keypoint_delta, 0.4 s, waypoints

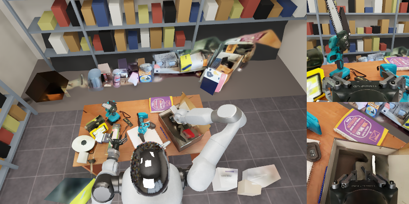R 153 1250 696, -9 88 47, 81 -21 54, 20. L -278 1216 548, 5 25 97, 100 0 -5, 102. Camera 1393, -1 83 56, 100 1 0

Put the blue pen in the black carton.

R416499411519496519527484519
